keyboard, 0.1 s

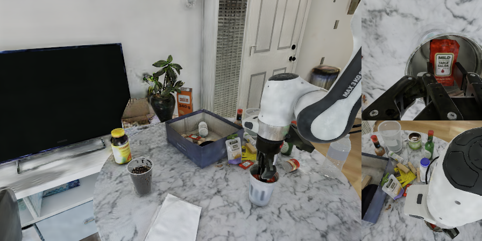R 266 477 516, 0 100 2, -12 2 -99, 33. Camera 587, -1 45 89, 100 2 0

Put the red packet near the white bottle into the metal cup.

> z14
